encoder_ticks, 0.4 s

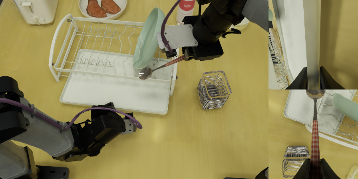R joints 33 98 99 -77 -7 -73, 290 -97 236, 14 23 -96, 94 27 20, 13. L joints -63 95 15 30 -44 49, 227 118 28, 83 -11 -55, -55 2 -84, 14. Camera -78 -4 708, 48 6 -87, 7 -100 -4
2424,3163,3178,1171,1973,1219,13,1330,3127,2223,2394,1547,2602,14

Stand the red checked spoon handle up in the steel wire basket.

2368,3129,3191,1080,2072,1092,0,1361,3154,2230,2440,1555,2639,28
